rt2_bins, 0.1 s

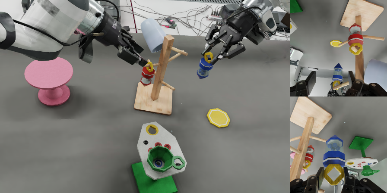R 447 -160 314, -33 59 -74, -89 -46 3, 38. L 436 67 318, -3 -79 -62, 99 5 -11, 62. Camera -116 197 787, 63 -19 -75, -13 -98 14

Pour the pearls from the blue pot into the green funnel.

0 117 141 134 128 129 132 255 118 125 124 110 124 121 67
